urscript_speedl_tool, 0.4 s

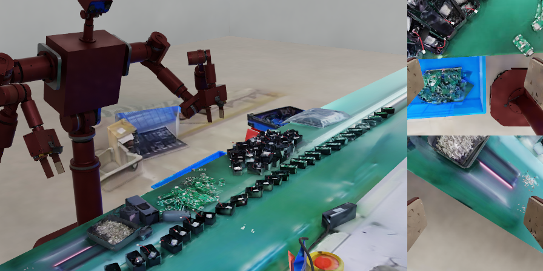R -491 627 1370, 36 89 -29, -11 -27 -96, 74. L 56 636 1987, 12 99 -10, -68 1 -74, 74. Base. Head 0 40. Camera 854, 0 34 94, 100 0 0

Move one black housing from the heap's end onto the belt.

speedl(in_tool([0.000, 0.000, 0.000, 0.00, 0.00, 0.00]), a=5) # right
rq_move(0) # right
speedl(in_tool([0.000, 0.000, 0.000, 0.00, 0.00, 0.00]), a=5) # left
rq_move(0) # left
set_base([0.049, 0.007, -0.091])
set_head([0.00, 0.00])
